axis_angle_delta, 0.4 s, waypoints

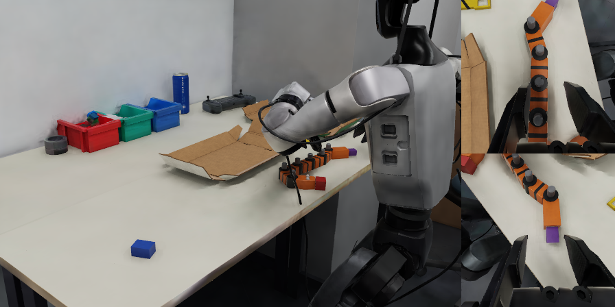R 179 -232 60, 42 56 -72, 77 -64 -4, 46. L 236 -62 65, -11 -64 -76, -99 15 2, 39. Camera -319 966 478, 58 -73 -35, -78 -62 0

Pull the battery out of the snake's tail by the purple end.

right position: 0.2 -1.0 0.5; rotation: -0.46 -0.81 -0.35 2.0; gripper: 4.5
left position: 0.7 -0.8 0.1; rotation: 0.26 -0.55 -0.79 1.8; gripper: 5.4
